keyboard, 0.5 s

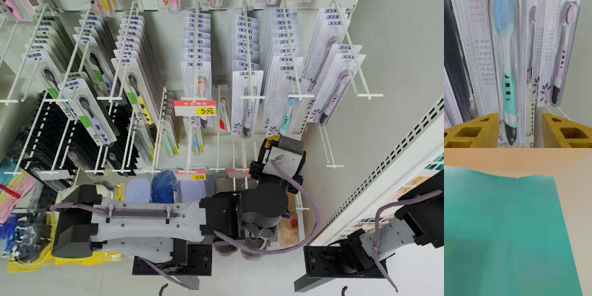R 594 582 412, 2 56 83, 100 2 -4, 94. L 120 552 323, 34 0 94, 94 2 -34, 30. Camera 1371, -2 87 49, 100 2 0

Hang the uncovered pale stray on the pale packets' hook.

L> a57 f4 w11 q1
